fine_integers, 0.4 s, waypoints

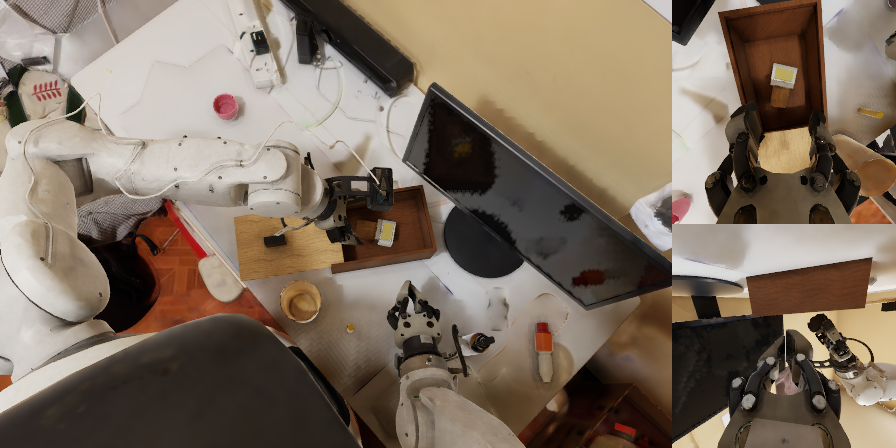R 391 35 105, 49 75 -45, -81 58 8, 0. L 392 189 100, 40 -34 -85, -59 -81 5, 66. Camera 200 -2 1041, 17 22 -96, 79 -61 0
39126,3546,10459,-9122,18981,6693,0,39239,18874,10039,27024,-8631,7371,6566

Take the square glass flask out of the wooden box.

39021,3800,10646,-9119,18948,6786,0,42998,16203,5647,27079,-12099,4524,6556
